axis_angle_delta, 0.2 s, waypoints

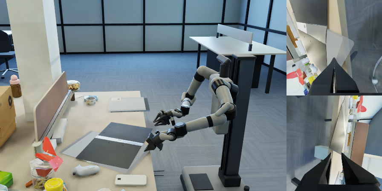R 513 100 34, 86 39 -34, 31 13 94, 28. L 602 401 12, 66 -18 -73, -70 19 -68, 0. Base. Camera 697 1728 834, -6 -94 -34, -100 6 0

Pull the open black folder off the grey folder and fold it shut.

right position: -0.9 -0.3 -0.7; rotation: 0.36 -0.92 -0.17 7.7; gripper: 3.1
left position: -0.4 0.0 -0.6; rotation: 0.01 1.00 -0.04 1.3
